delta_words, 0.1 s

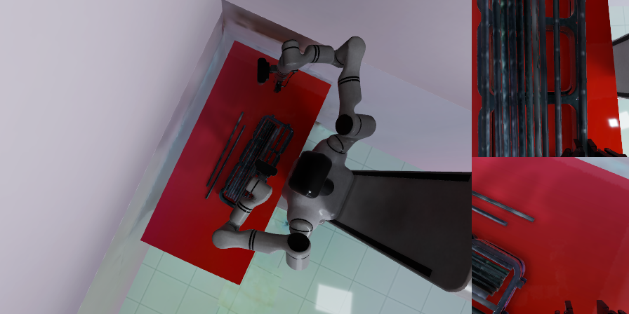R 184 1147 379, 0 100 0, 1 0 100, 37. L 110 1203 -90, 12 99 -7, 85 -13 -50, 11. Camera 1326, 0 100 4, 100 0 0

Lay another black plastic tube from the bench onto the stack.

R right 0 open 1 L right 3 down 26 near 1 tipaway 0 close 11
